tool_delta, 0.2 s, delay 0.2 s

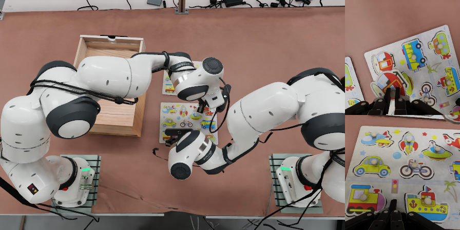R 11 1021 216, 0 86 52, 100 0 0, 0. L 125 944 355, 2 100 -4, -34 -3 -94, 12. Camera 1041, -2 95 31, 100 2 0

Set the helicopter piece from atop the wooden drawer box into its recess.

R489501512500497501500 L528474549501497544488
